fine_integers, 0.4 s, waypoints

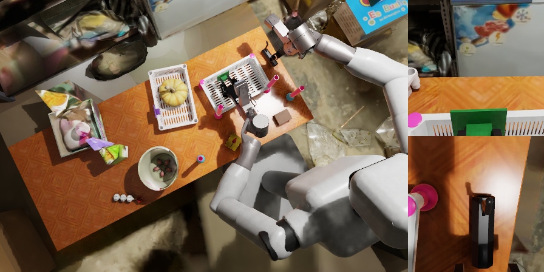R 543 -177 86, 17 2 -99, 14 -99 0, 43. L 542 74 108, 93 1 -38, 1 -100 0, 25. Camera 280 312 1258, 8 -4 -100, -46 -89 0
54338,-17660,8594,-31100,-2201,-2676,4333,54172,7443,10796,-25995,-133,-17509,2518

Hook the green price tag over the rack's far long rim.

54332,-17686,8586,-31097,-2219,-2678,4444,58489,7673,10361,-26165,-60,-17394,0
